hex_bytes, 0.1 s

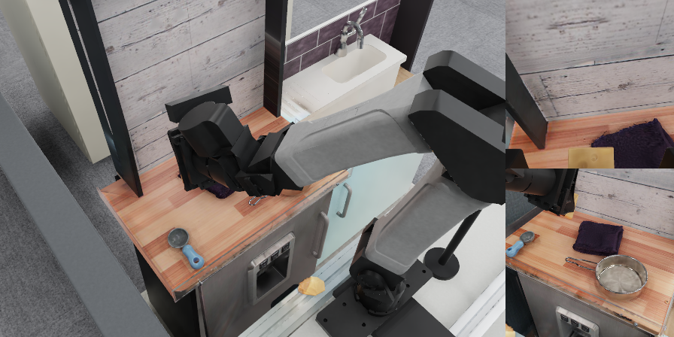R -102 615 505, -51 50 70, 83 8 55, 33. Camera 706, 0 77 64, 100 0 0

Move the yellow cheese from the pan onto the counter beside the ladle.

7F174E83F82293B7E0B42
